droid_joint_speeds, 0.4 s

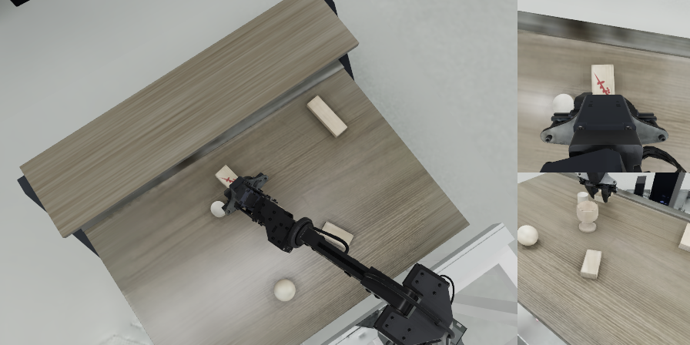R joints 20 25 3 -11 35 18, 419 142 45, 45 6 -89, 17 -98 2, 29. Camera 284 185 934, 16 -10 -98, -53 -85 0

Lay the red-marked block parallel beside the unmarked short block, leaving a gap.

[-0.16, -0.50, 0.37, 0.29, 0.10, -0.52, 0.67]
